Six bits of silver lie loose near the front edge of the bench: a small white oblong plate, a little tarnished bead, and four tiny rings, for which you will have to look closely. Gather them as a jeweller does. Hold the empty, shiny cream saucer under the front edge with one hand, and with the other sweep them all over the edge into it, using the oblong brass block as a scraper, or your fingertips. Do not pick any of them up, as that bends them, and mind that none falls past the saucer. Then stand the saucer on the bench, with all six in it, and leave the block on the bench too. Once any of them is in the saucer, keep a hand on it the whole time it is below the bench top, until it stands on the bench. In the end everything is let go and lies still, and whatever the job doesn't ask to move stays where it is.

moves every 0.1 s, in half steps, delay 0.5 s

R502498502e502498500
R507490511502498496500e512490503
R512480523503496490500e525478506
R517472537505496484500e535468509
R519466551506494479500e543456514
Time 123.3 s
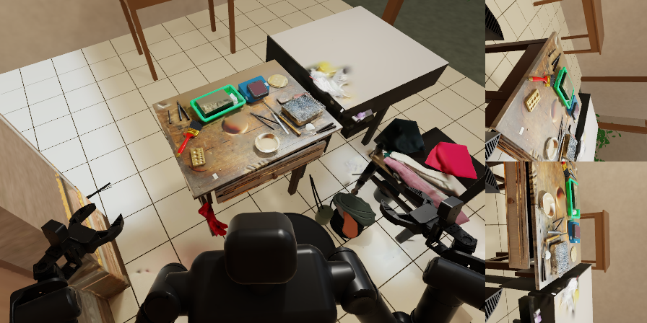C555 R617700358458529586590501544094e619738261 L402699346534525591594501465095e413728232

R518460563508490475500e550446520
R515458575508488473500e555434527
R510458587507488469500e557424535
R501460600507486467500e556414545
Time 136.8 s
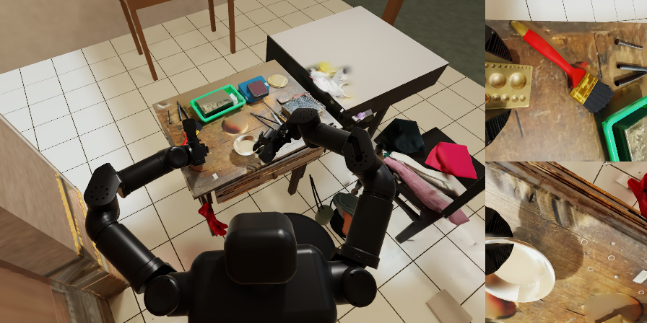C555 R516747432453585525425447540006e591664356 L451748431484580558596500526054e404680335

R504504474500486500495 L507508469498494500490
R503504472500486498495 L507506469498494500490
R503504470500486498495 L505504469500494500490
R503502472500484500495 L505506469500494500490
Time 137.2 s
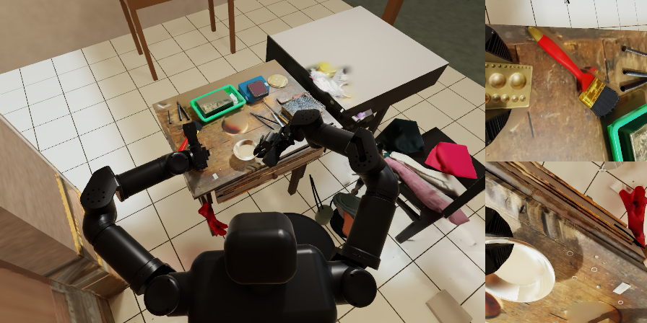C555 R516747428451585521422447534006e593664355 L452748427482580558596500530054e403680333

R504504478500488500495 L506506477
R502504482500490500495 L506506477500496500490
R502504474500486500495 L504504474500492500490e500488498
R501502470500486500495 L505506469500494500490e500484498
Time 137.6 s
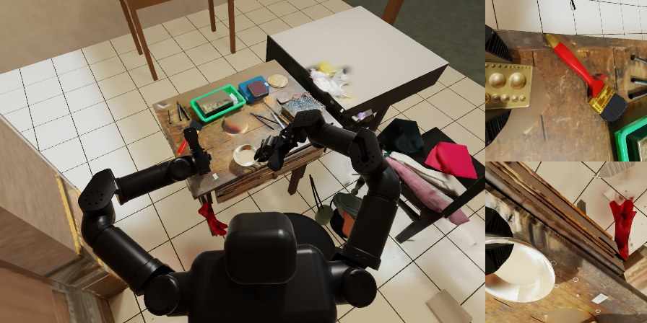C555 R516748422450585516419447526006e594664354 L453748421479580556594500534054e401681332

R502502476500488500495 L504504476500496502490
R500502476500488500495 L504504476500496500490
R502502476500488500495 L504504476500494500490
R502502474500486502495 L503506472e504488502
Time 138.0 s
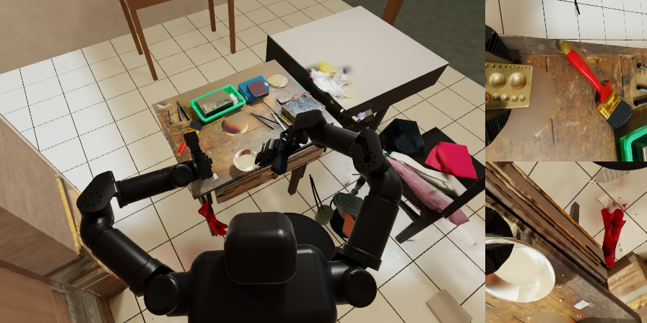C555 R517748417449585512417447518006e595663354 L453749416477580555592500539054e401682331

R500502474500486502495 L505508471500496500490e504482502
R502502474498486500495 L506504473500494502490
R501502472498486500495 L506504473
R502504476500486500495 L506508479498498500490
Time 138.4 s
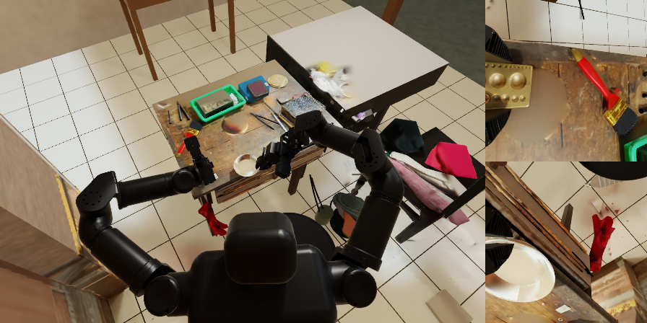C555 R517749411448585506416447510006e596663354 L454749410474580554590499543054e401679331

R500504474500486500495 L502512482500496500490e509482505
R500504474500488500495 L501518488e513478509
R502504474500488500495 L501518494
R502508474500490500495 L500516500
